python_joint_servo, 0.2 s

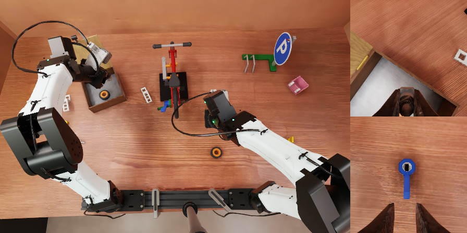R joints 31 88 45 -22 13 24, 309 -117 64, 48 1 -88, 4 -100 1, 22. L joints 15 113 86 -41 26 45, 457 296 122, 45 -32 -83, -58 -81 0, 15. Camera 60 23 786, 32 2 -95, -1 -100 -2
right.servo_j([0.534, 1.534, 0.785, -0.377, 0.232, 0.421])
right.gripper.move(0.022)
left.servo_j([0.257, 1.975, 1.508, -0.718, 0.450, 0.791])
left.gripper.move(0.015)

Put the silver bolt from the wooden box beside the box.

left.servo_j([0.278, 1.825, 1.314, -0.882, 0.606, 1.328])
left.gripper.move(0.010)
